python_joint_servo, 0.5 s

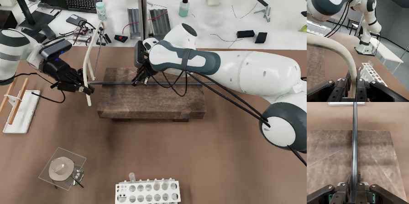R joints 26 49 15 -73 27 139 -76, 617 39 149, -1 57 -82, 100 2 0, 14. L joints 9 22 -22 -111 -61 91 111, 456 185 300, -48 -85 -24, -85 38 36, 12. Camera -11 -29 932, 55 -2 -83, 1 -100 2
right.servo_j([0.462, 0.850, 0.267, -1.281, 0.471, 2.421, -1.318])
right.gripper.move(0.014)
left.servo_j([0.159, 0.383, -0.386, -1.938, -1.071, 1.588, 1.930])
left.gripper.move(0.012)

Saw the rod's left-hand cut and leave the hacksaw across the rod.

right.gripper.move(0.000)
left.servo_j([0.122, 0.480, -0.393, -1.940, -1.093, 1.666, 1.988])
left.gripper.move(0.000)
